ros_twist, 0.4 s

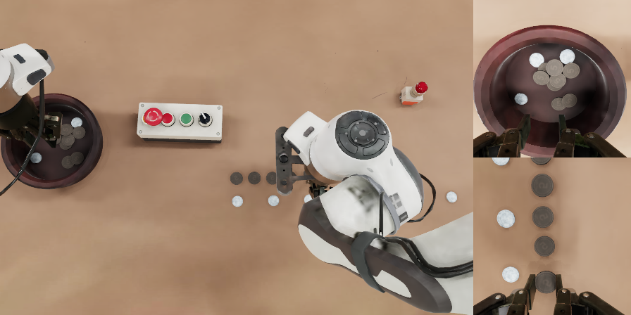R 394 -289 37, 0 -1 -100, 100 3 0, 28. L 439 259 110, -23 0 -97, 3 -100 -1, 38. Camera 267 -113 892, 18 -2 -98, 2 -100 2

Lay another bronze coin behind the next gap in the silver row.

right_twist: {linear: {x: 0.000, y: -0.001, z: -0.001}, angular: {x: 0.00, y: 0.00, z: 0.00}}
right_gripper: {position: 0.000}
left_twist: {linear: {x: 0.001, y: -0.003, z: -0.002}, angular: {x: 0.00, y: -0.01, z: 0.03}}
left_gripper: {position: 0.038}
